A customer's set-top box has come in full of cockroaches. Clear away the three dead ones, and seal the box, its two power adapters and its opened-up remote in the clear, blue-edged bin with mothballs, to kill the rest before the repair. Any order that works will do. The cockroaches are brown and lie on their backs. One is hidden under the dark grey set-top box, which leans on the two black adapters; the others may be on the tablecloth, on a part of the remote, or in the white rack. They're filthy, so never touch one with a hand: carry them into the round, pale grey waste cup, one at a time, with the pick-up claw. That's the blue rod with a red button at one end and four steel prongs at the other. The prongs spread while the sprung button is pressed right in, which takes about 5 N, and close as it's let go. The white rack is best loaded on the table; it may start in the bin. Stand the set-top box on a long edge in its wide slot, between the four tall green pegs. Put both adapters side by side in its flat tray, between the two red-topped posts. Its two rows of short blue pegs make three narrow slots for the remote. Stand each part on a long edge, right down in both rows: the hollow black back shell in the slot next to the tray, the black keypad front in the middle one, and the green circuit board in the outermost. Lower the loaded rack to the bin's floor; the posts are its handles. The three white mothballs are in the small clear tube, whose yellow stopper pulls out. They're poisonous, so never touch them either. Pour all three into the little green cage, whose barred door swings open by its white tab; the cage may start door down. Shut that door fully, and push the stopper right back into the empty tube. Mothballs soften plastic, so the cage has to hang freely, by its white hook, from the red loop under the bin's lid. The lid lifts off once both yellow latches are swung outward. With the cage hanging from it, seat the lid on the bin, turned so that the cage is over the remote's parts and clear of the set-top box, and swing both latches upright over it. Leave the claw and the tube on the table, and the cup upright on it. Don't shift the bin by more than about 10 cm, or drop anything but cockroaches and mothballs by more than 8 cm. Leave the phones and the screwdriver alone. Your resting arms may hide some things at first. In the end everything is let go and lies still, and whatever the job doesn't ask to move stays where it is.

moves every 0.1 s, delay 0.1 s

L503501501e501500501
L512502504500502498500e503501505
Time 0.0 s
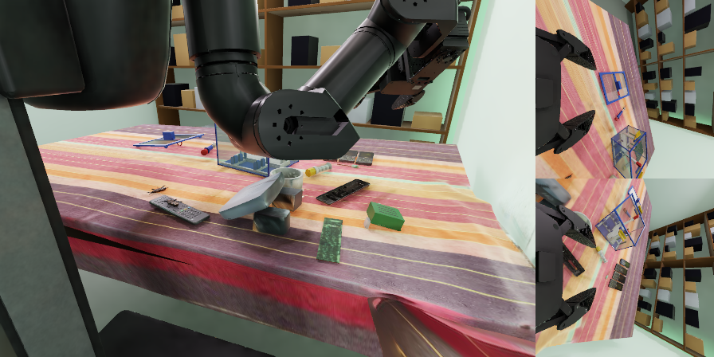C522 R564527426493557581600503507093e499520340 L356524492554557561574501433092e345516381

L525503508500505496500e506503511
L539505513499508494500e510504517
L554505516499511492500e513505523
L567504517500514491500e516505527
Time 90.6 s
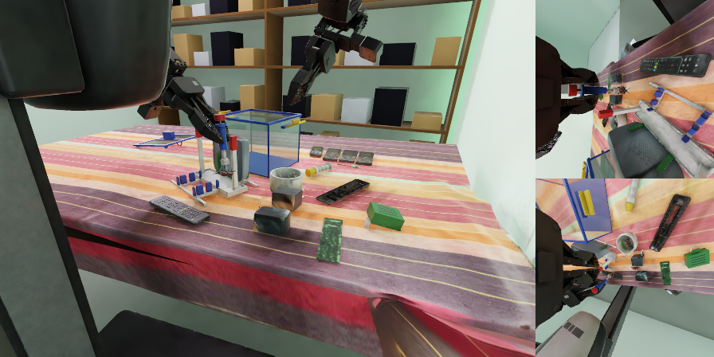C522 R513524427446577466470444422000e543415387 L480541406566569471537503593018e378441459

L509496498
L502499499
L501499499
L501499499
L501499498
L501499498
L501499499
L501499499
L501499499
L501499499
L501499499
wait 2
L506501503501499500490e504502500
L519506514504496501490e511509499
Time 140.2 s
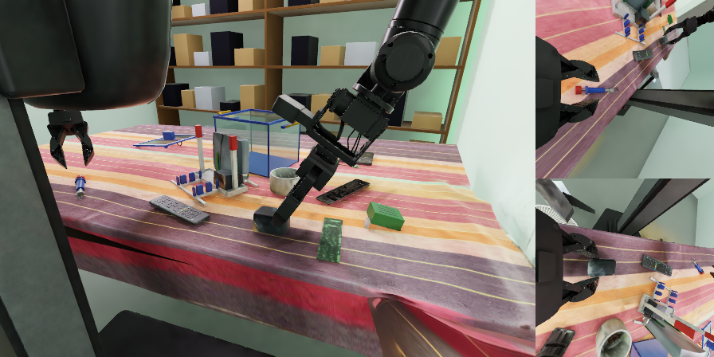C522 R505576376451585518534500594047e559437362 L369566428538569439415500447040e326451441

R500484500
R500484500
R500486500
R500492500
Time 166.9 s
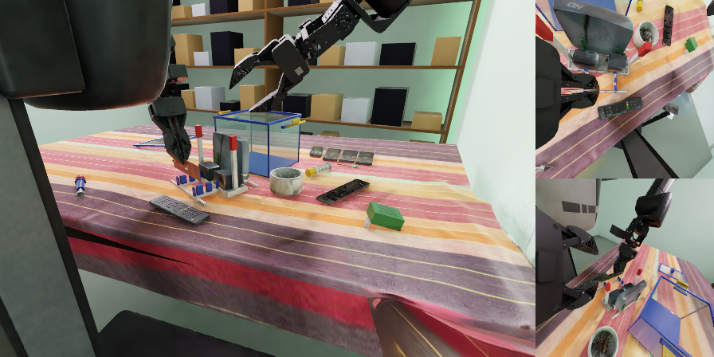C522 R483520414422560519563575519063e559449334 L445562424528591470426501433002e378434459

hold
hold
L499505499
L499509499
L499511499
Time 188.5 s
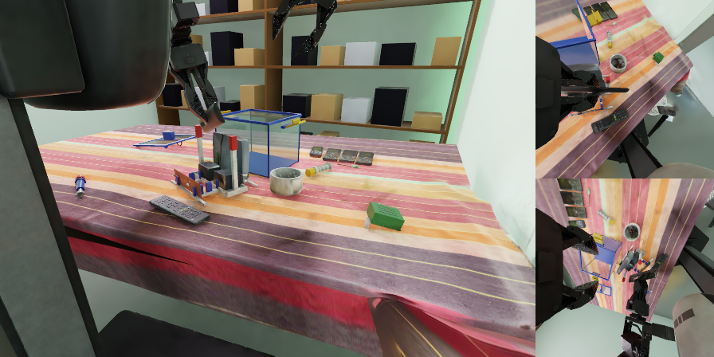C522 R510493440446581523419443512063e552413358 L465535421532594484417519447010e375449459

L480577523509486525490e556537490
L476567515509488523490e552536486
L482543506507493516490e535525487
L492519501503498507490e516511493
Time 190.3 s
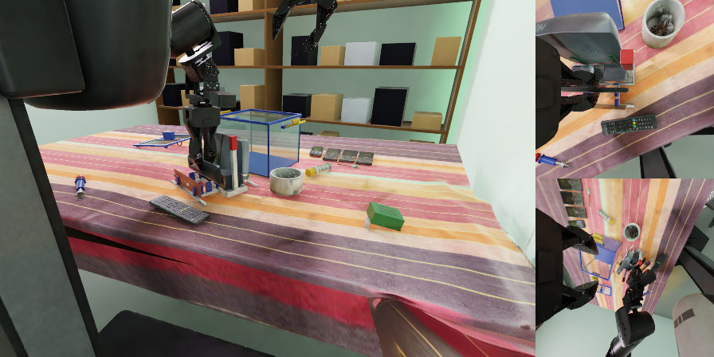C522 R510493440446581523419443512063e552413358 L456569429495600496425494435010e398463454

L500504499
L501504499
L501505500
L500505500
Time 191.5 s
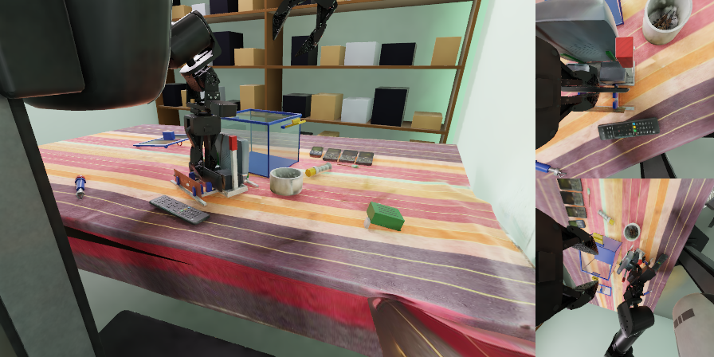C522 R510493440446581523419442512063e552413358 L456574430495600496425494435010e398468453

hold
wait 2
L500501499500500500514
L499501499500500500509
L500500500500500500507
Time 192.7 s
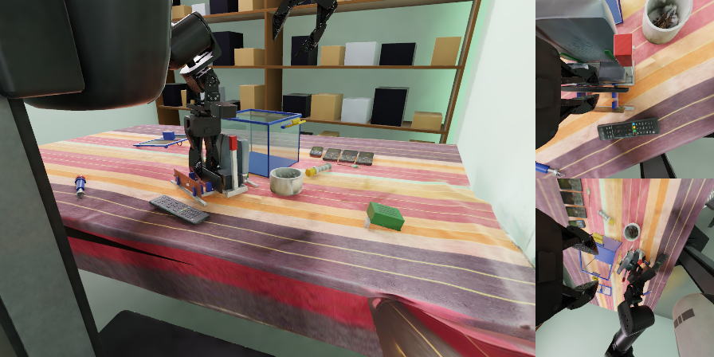C522 R510493440446581523419442512063e552413358 L456574429495600496425494435018e398468453

L501484500
L501488502
L501488501500500500540
L500486501500500500540
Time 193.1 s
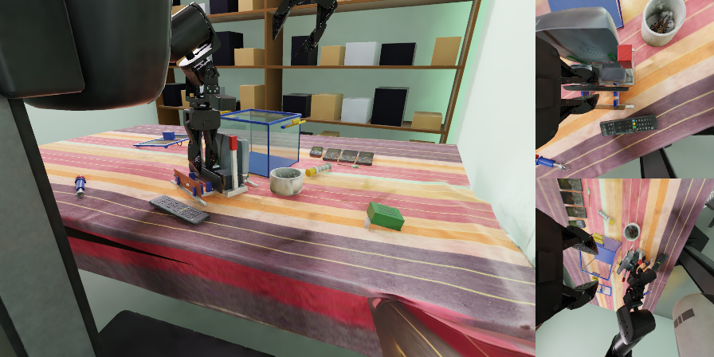C522 R510493440446581523419442512063e552413358 L456570429495600496424493435022e398465454

L502484501500500499537
L501488501500499499519
L501493501500499500508
L501497501
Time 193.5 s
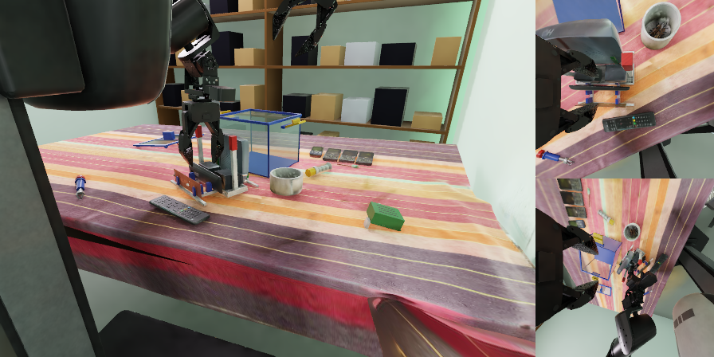C522 R510493440446581523419442512063e552413358 L456565429495600495425493435063e397463455

hold
hold
hold
L497501499500502498500e494498502
L487505491498506494500e479493507
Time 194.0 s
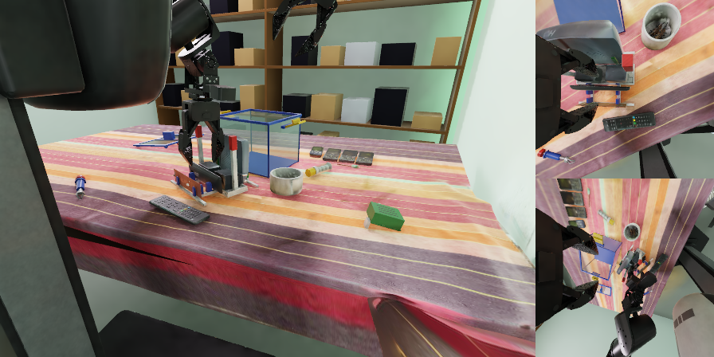C522 R510493440446581523419442512063e552413358 L456565429496600495424494435064e396462455

L474508478494509489500e462487512
L465504465491508487500e452483512
L466497460490504488500e454484508
L476494468492501492500e468489504
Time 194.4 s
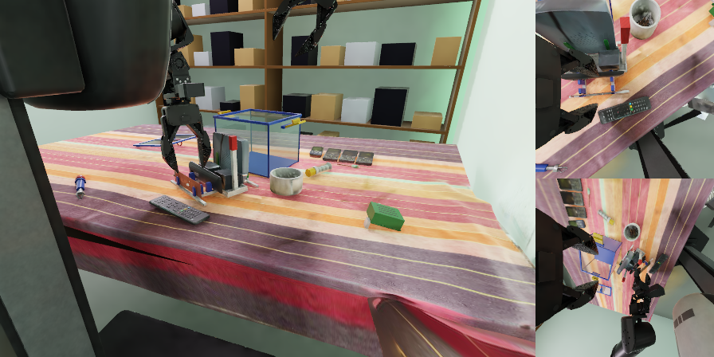C522 R510493440446581523419442512063e552413358 L449566418511598486418502443064e384458458

L487497486496500497500e485495501
L496500498
hold
hold
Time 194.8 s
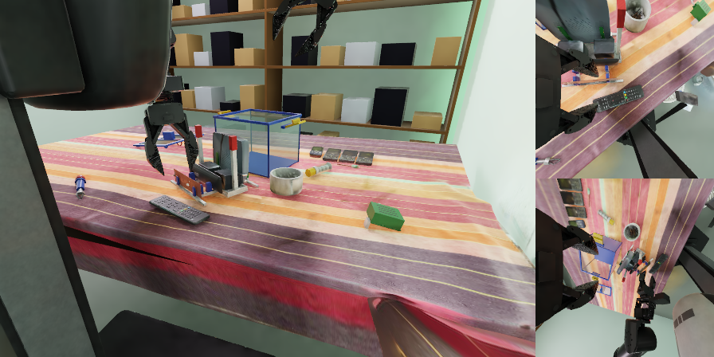C522 R510493440446581523419442512063e552413358 L444565412516597481418503443064e376456459

hold
L497507493496495497500e485509499
L492519477487484490500e452527493
L482527466480473486500e427538484
L477523470483475490500e435531481
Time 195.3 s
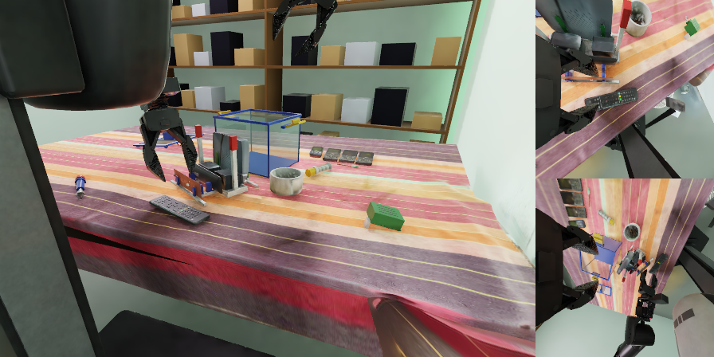C522 R510493440446581523419442512063e552413358 L445569408530592474427505432064e368461458

L483512485492487497500e468515488
L495503494497497500500
hold
hold
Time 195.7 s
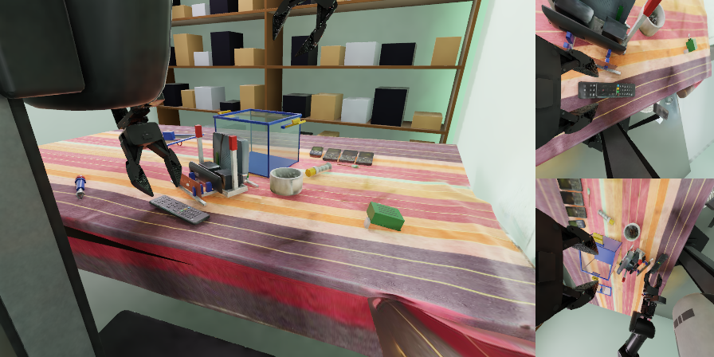C522 R510493440446581523419442512063e552413358 L439574402540587470439500420064e354468453

hold
hold
R500500500500500500469 L502505498
R500500500500500500469 L503511498500499499500
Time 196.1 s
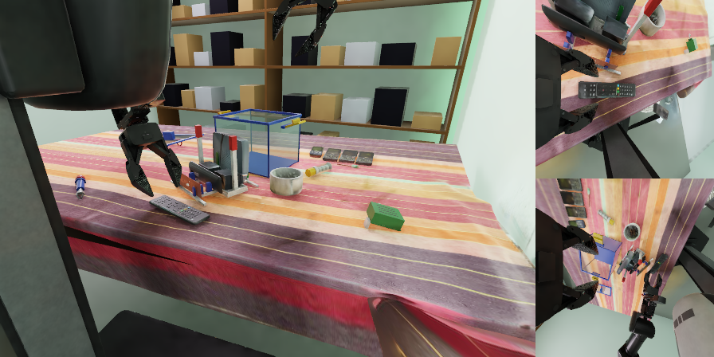C522 R510493440446581523419442512060e552413358 L440574402540587470439500420064e354468453

R500500500500500500476 L504514498
R500500500500500500492 L502514497500499501500
L501510497
L501507498
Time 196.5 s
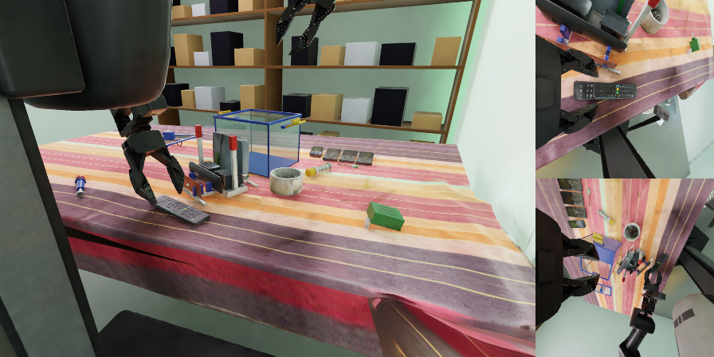C522 R510493440446581523419442512033e552413358 L441578401540587470440500420064e356471453

L503506499
L503505499
L502503499
L502502499
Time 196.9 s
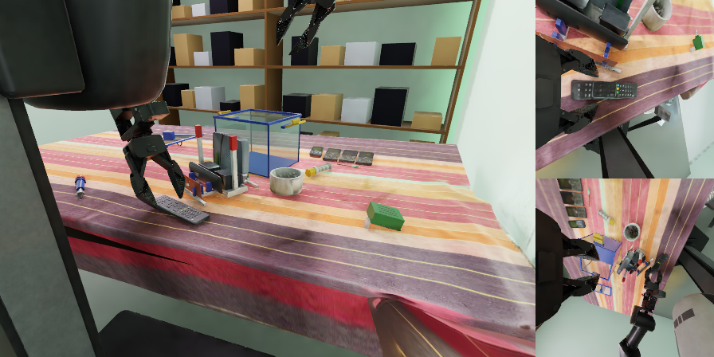C522 R510493440446581523419442512033e552413358 L441581401540587470441500420064e357473453

L502502499
L502502500
L502502500
L501501500501499499460
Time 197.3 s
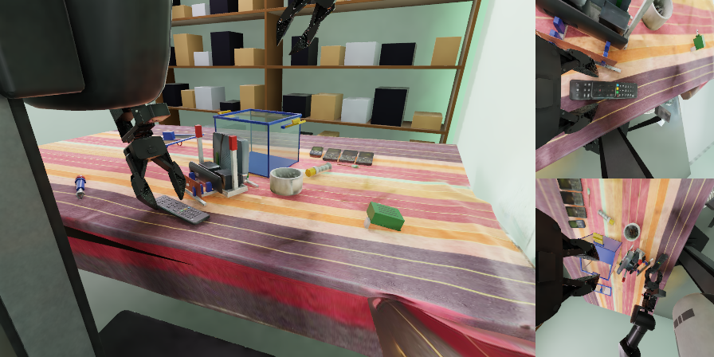C522 R510493440446581523419442512033e552413358 L442582400540587470441500420064e358474453

L501500500500499499460
L500500499500500500460
L499501501500500500460
L500500501500500500460
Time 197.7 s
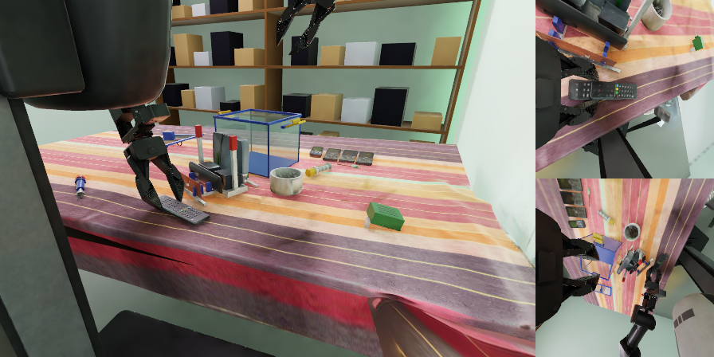C522 R510493440446581523419442512033e552413358 L442582400541586471441500419047e358474452

L499500500500500500460
L499498500
L499495500
L499493501
L500493502
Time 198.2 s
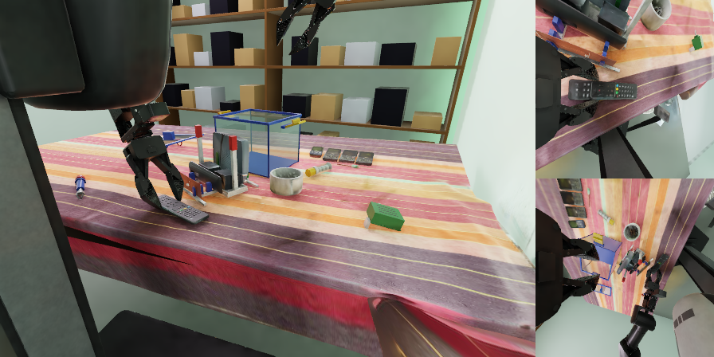C522 R510493440446581523419442512033e552413358 L442581400540586470441500419047e358474452

L501494502
L501494501
L501494502
L500494502
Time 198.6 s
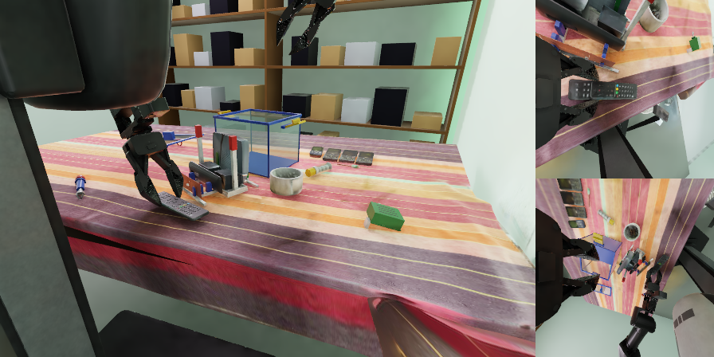C522 R510493440446581523419442512033e552413358 L442578400540586470441500419047e357472453

L500495502
L500495501
L500495501
L500494502
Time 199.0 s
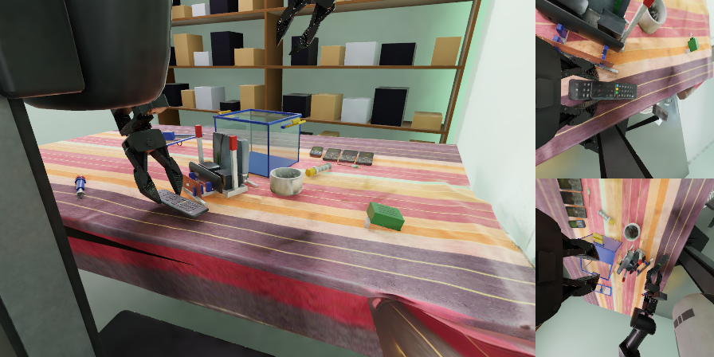C522 R510493440446581523419442512033e552413358 L442577400540586470441500419047e357471453

L500494502
L501494502
L501495501
L500497501
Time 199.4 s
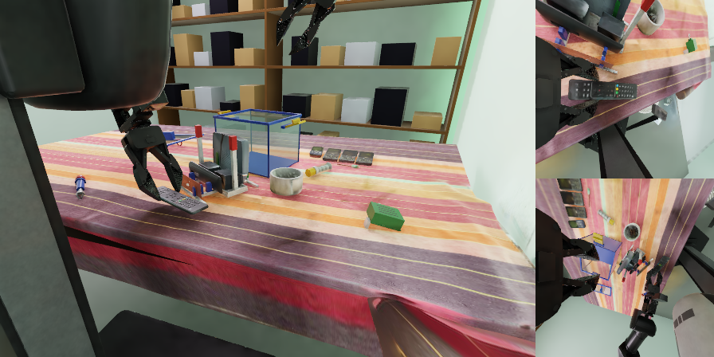C522 R510493440446581523419442512033e552413358 L442575400540586470441500419047e356470453

L500499501
hold
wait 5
L504496507501500498490e498496501
L515484522504501493490e493486502
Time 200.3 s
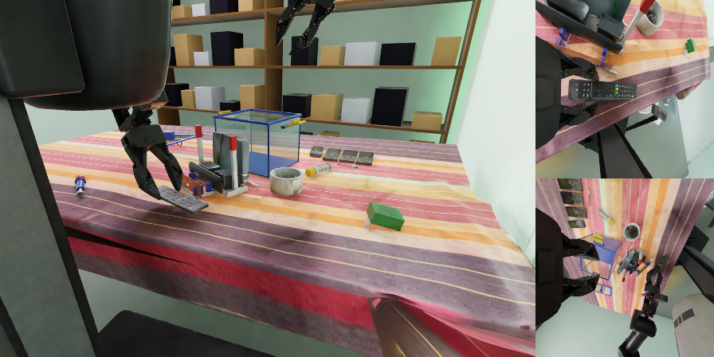C522 R510493440446581523419442512033e552413358 L443574400541586471441501419047e356469453

L527466540508504487490e486473503
L534447553512507481490e479462502
L535430558515511478490e473454499
L529418553518514478490e469452494
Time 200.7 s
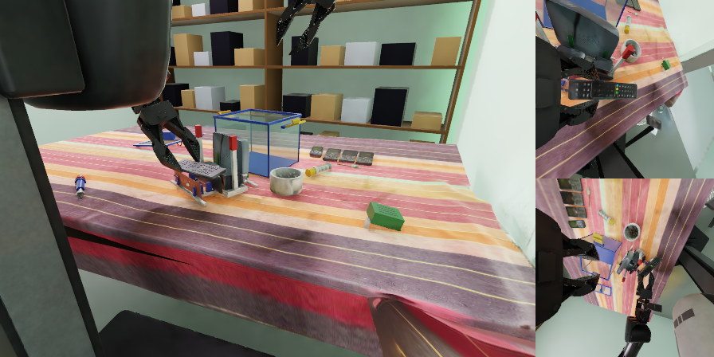C522 R510493440446581523419442512033e552413358 L454557417557579477437524426047e350459454

L521412544521517479490e467453488
L510415530522520482490e467458483
L500426520523520486490e469465481
L494442512521517490490e474473481
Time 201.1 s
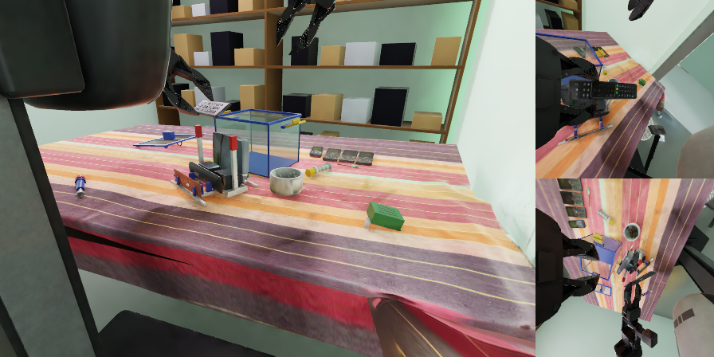C522 R510493440446581523419442512033e552413358 L462523432572567481433560457047e338442449

L492459506516514494490e480482484
L494477502510508497490e488490490
L497491502504503499490e495496495
L498499500
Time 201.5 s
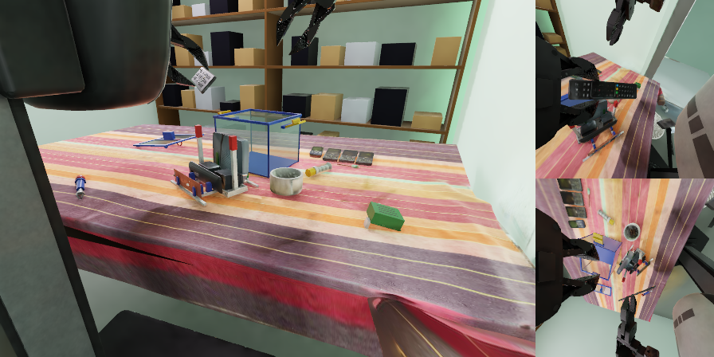C522 R510493440446581523419442512033e552413358 L460508434574564482433572481047e331435444

hold
hold
hold
R491503499500497500500e500500504
R468509495501488502500e500504512
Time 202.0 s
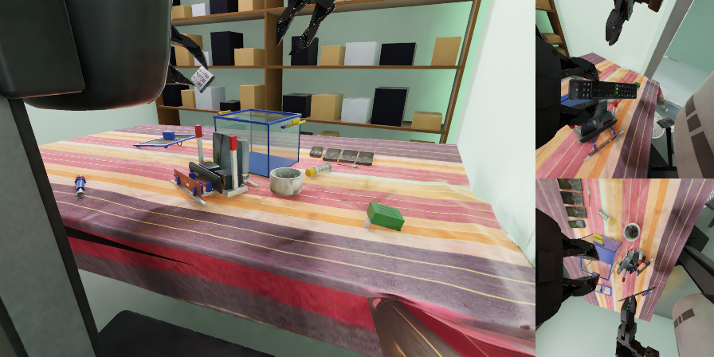C522 R509493440446581523419442512033e552413358 L460508434574564481433572482047e331435444

R440515487502478505500e501509522
R422517477503471508500e501514528
R419514470504469510500e501517529
R431509468504473510500e501517525
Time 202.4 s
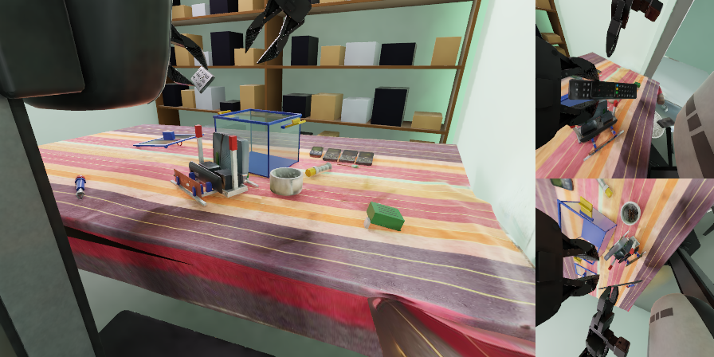C522 R486498434435575507425436484033e552417365 L460508434574565481433572482047e331435444

R454504476502482507500e500513516
R480502489500492503500e500506509
R495500498
hold
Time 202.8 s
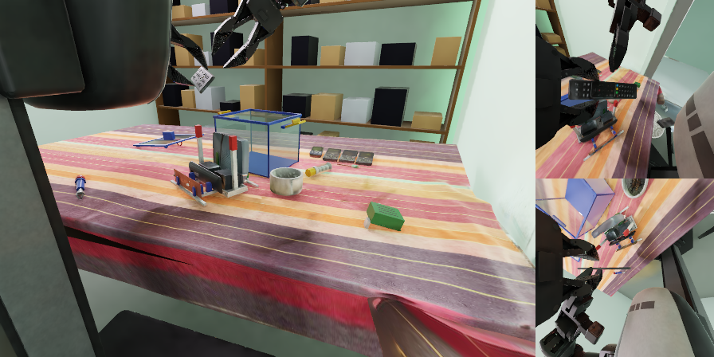C522 R471499426429570495435431468033e552421372 L459509434574565481433572482047e331435444

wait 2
R492508500e499502504
R476521499e497504513
R471524496e497505515
R483515493e498504508
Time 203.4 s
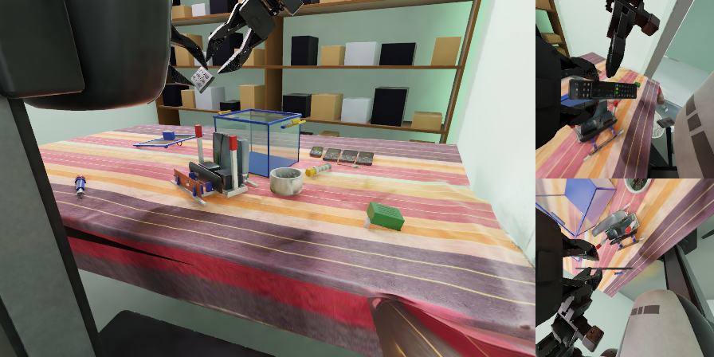C522 R465504427429570496435432467033e552422374 L459509434574565481433572482047e331435444

R495505496
hold
hold
hold
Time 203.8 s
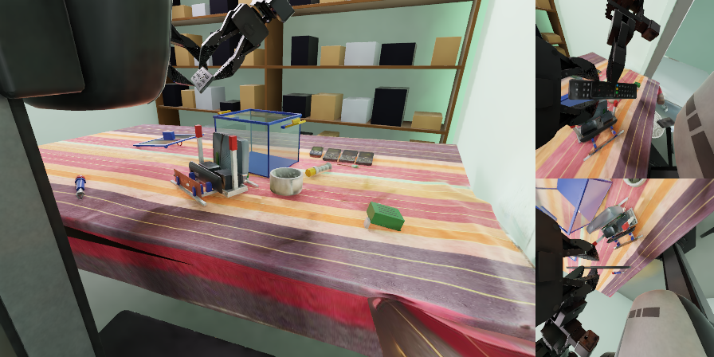C522 R463506426429570494435431468033e551423376 L459509434574565481433572482047e331435444

hold
R500500500501500500467
R500500500501500500467
R500500500500500500476
R499499500500500501492
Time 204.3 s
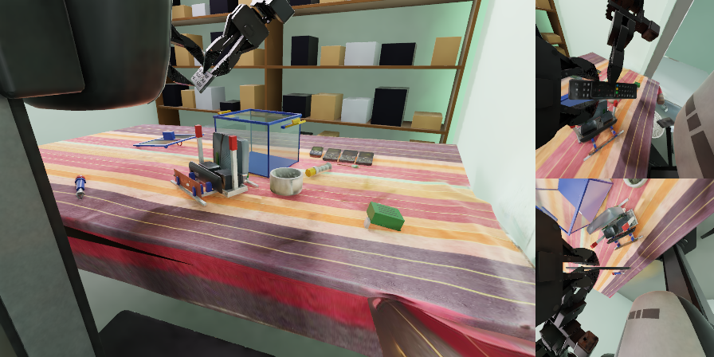C522 R463507426429570495435432467008e552423376 L459508434574564481433572482047e331435444

R499499500500500501492
R499499500500500500492
hold
hold
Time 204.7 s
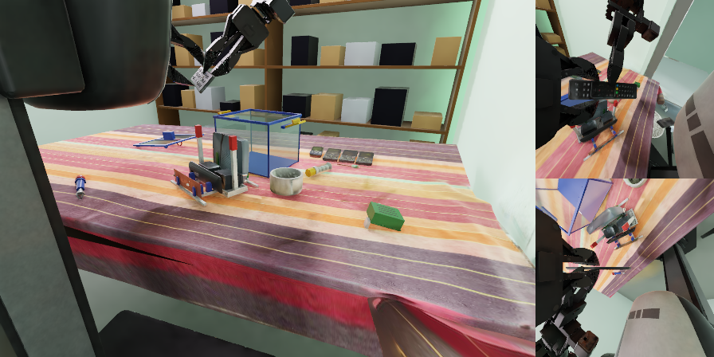C522 R463507426429570495435432467008e552423376 L459508434574565481433572482047e331435444

hold
hold
L500500499500500500518
L500500499500500500518
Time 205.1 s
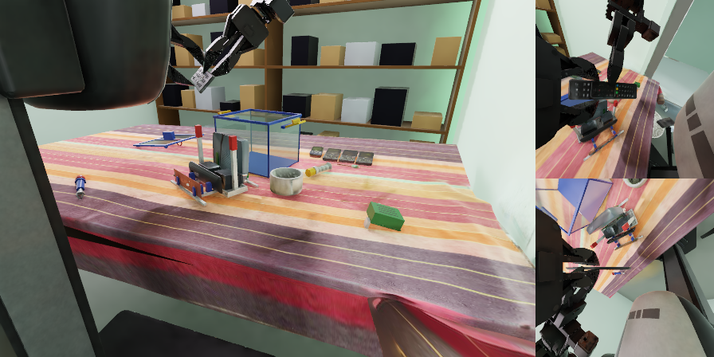C522 R463507426429570495435432467008e552423376 L459509434574565481433572482047e331435444

L500500500500500500516
L500500499500500499508
hold
hold
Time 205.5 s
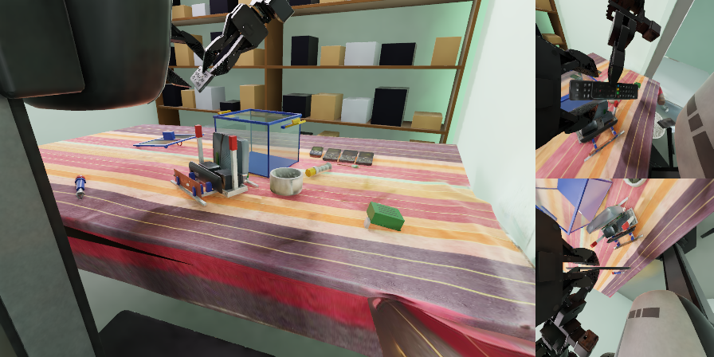C522 R463506426429570495435431467008e552423376 L460508434575564482433572482064e330435444

hold
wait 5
L491497528502494502500e491500493
L471490577503484504500e473502478
L464485591503480503500e469504473
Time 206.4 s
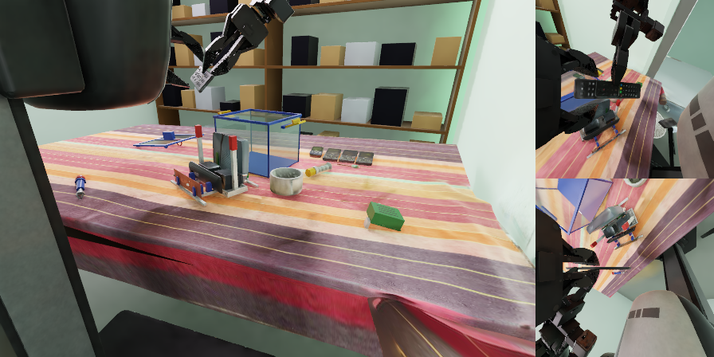C522 R463506426429570495435432467008e552423376 L456508441574566486433571479064e328435442

L479489555502488500500e483503484
L494495514501497500500
hold
hold
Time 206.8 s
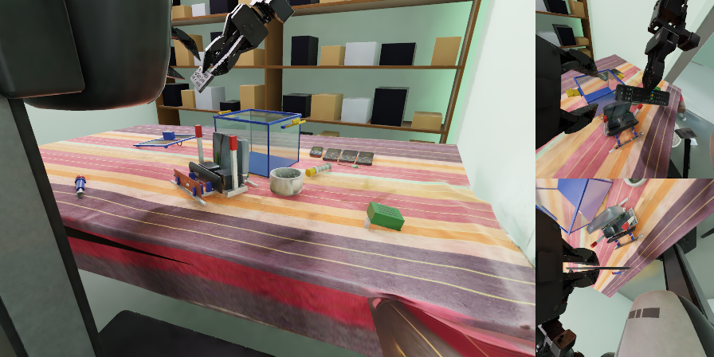C522 R463506426429570495435432467008e552423376 L449505459574567498435571471064e322436436

hold
hold
R501504500e500501502
R502515500500499495492e498502508
R503531499500497489492e495505517
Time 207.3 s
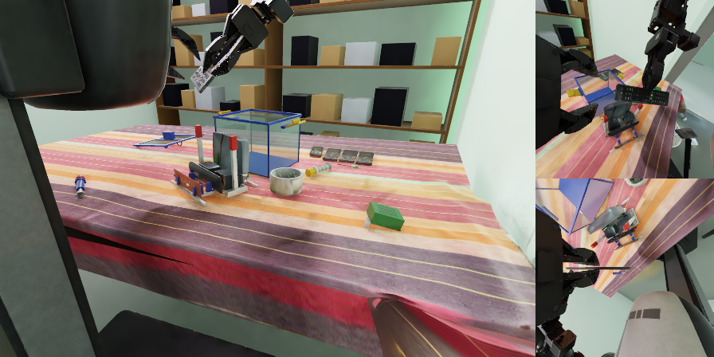C522 R463508426430571495434433467008e551423377 L449505459574567498435570471064e322436436

R502542497500495485492e492509525
R503551496501494483492e489513530
R501556496503492481492e487517534
R498557494504491480492e483522537
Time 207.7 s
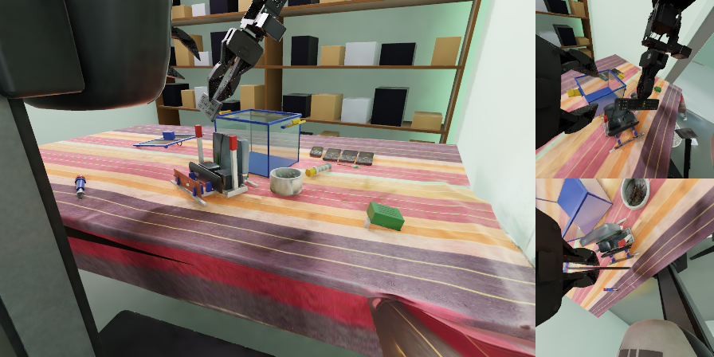C522 R466525427449586494423451460008e548427386 L449505459574567498435570471064e322436436

R493554493504490482492e481527537
R489550492505489483492e479531536
R484545493507489485492e477535533
R478537493507490487492e476536529
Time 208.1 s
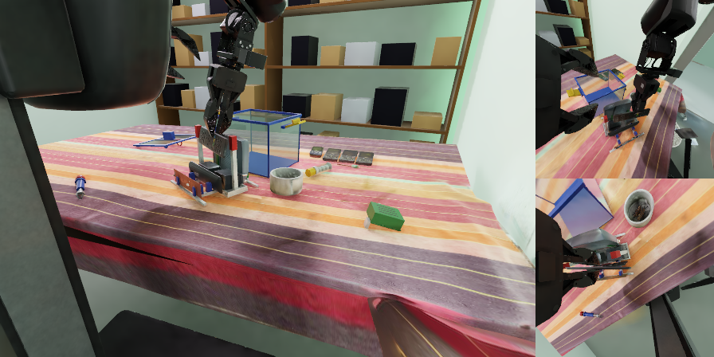C522 R464546427475597498419478446008e540437400 L449505459574567498435570471064e322436436

R475530492507491490492e476535525
R473523493507492493492e477532519
R476516492506494495492e481528514
R480510493504496497492e485522510
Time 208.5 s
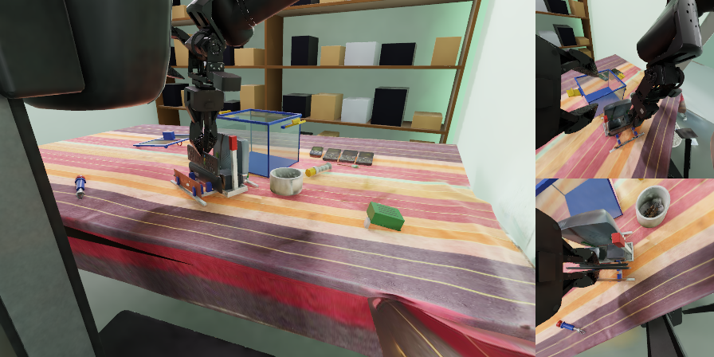C522 R456557426489599508423496436008e531449409 L449505459574567498435570471064e322436436

R487506495502497498492e490514506
R494503497e495507503
R498501498
hold
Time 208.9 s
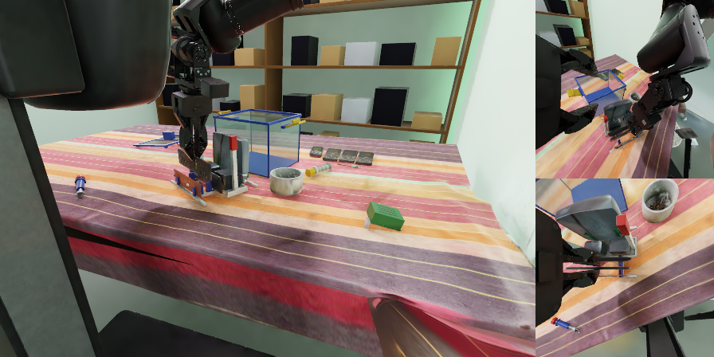C522 R452559425491599510425500433008e527454412 L449505459574567498435570471064e322436436

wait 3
R500505499
R500509499
R500511499
R500509499
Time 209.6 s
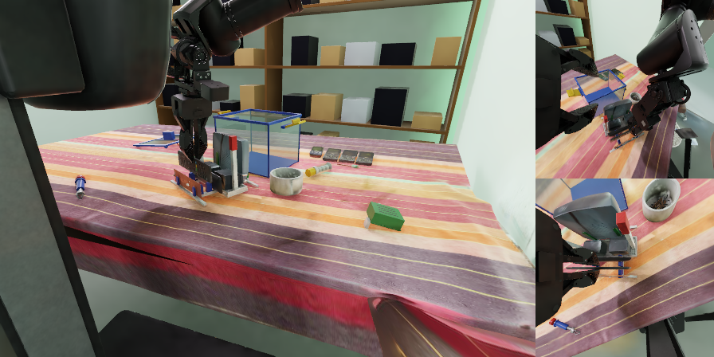C522 R451561425491599511426500433008e527456412 L449505459574567498435570471064e322436436

R500508499
R501508500
R501506499
R501506499
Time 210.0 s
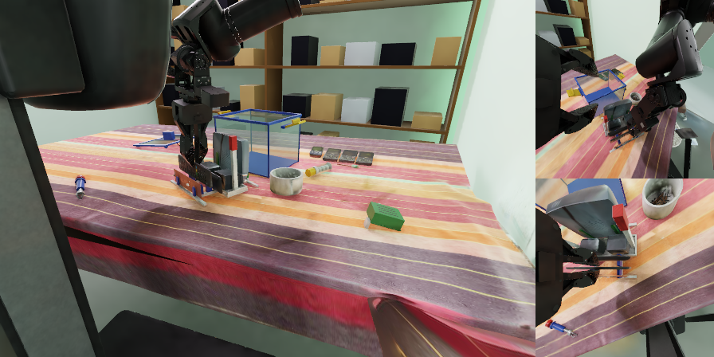C522 R451564425491599510426500433008e526457412 L449505459574567498435570471064e322436436

R500506499
R501506499
R500504500
R501505500
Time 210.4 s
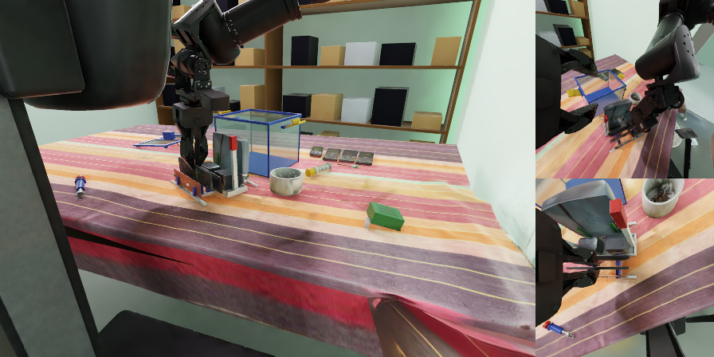C522 R451566425491599510426500433008e526459412 L449505459574567498435570471064e322436436

R500506499
R501506499
R501506499
R501506500
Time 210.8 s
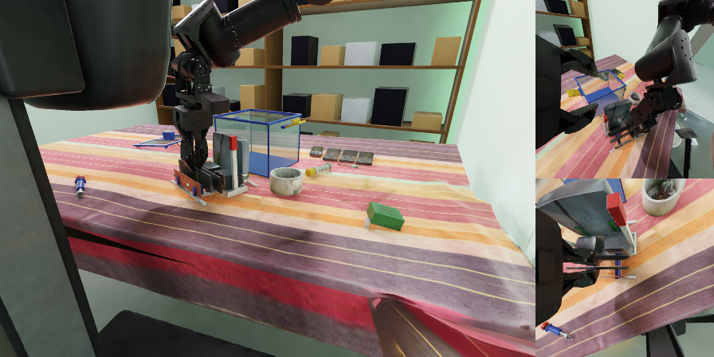C522 R451568425491599510426500433008e526460412 L449505459574567498435570471064e322436436

R500506499
R500506499
R501506499
R501505499
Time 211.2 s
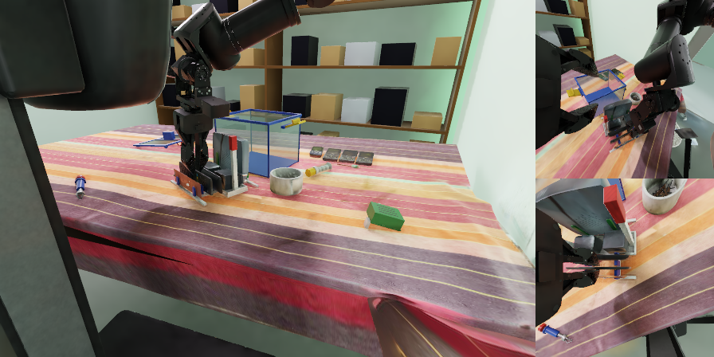C522 R451570425491599510426500433008e525461412 L449505459574567498435570471064e322436436

R500503500
R500502499
hold
hold
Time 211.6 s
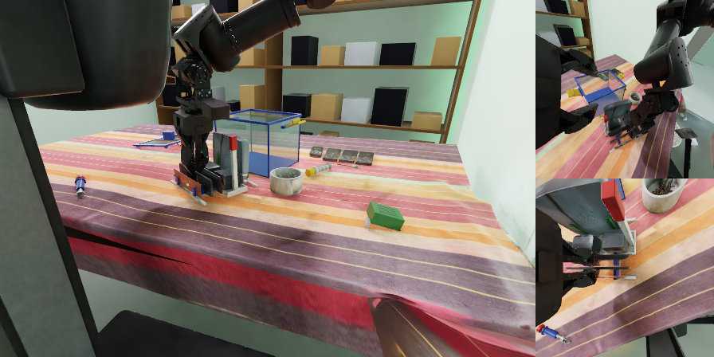C522 R451570425491599510426500433008e525461412 L449505459574567498435570471064e322436436

hold
hold
R501501499500500500514
R501501500500500500507
R501501499500500500505
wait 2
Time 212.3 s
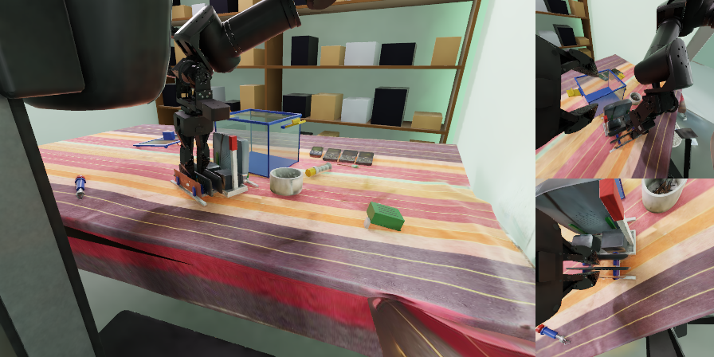C522 R451571425491599511426500433015e525461412 L449505459574567498435570471064e322436436

hold
R500493501
R500487501
R500483502
R500488502
